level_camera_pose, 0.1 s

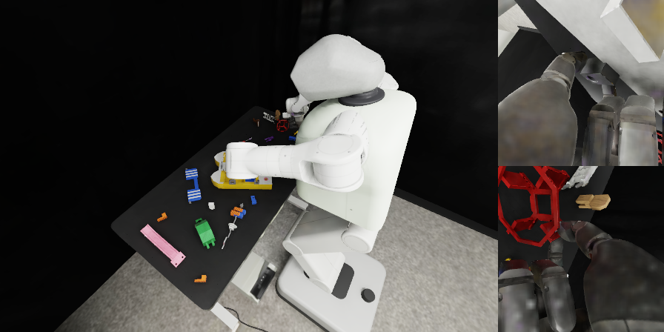R 239 842 1156, -55 66 51, -67 -71 20, 0, tips -37 -91 190, -38 -97 190, -24 -79 96, -4 -83 91, 16 -88 80. L 139 889 805, 50 87 -2, 4 0 100, 32, tips -45 73 198, -44 114 197, -25 76 100, -5 79 94, 14 83 85. Camera 935, 0 74 67, 100 0 0
R560711539445566551433429520000t500500500i500500500m500500500r500500500l500500500 L535722451550587498504500600032t500500500i500500500m500500500r500500500l500500500

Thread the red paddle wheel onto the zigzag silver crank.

R560711540445566551431430516000t499501501 L535722451550587498504500600035t500501500
